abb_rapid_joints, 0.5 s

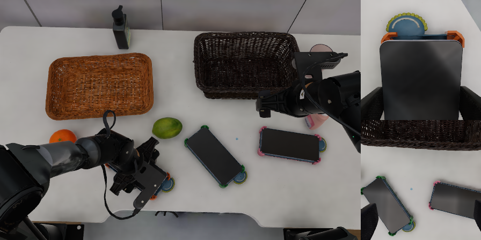R joints 14 77 -62 0 58 10, 296 -227 237, 31 13 -94, 12 -99 -9, 99. L joints -43 103 -40 -19 29 100, 174 94 41, -4 -17 -98, -81 58 -7, 75. Camera 3 1 907, 35 0 -94, 2 -100 1
T_ROB_R: MoveAbsJ [13.9,76.7,-61.8,0.1,58.4,9.7], vmax, fine, tool0;
T_ROB_R: g_MoveTo 98.9;
T_ROB_L: MoveAbsJ [-42.8,103.2,-40.0,-19.4,28.5,99.5], vmax, fine, tool0;
T_ROB_L: g_MoveTo 75.0;

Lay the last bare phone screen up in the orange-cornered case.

T_ROB_R: g_MoveTo 99.6;
T_ROB_L: MoveAbsJ [-43.3,103.5,-40.2,-19.6,27.9,98.6], vmax, fine, tool0;
T_ROB_L: g_MoveTo 33.8;
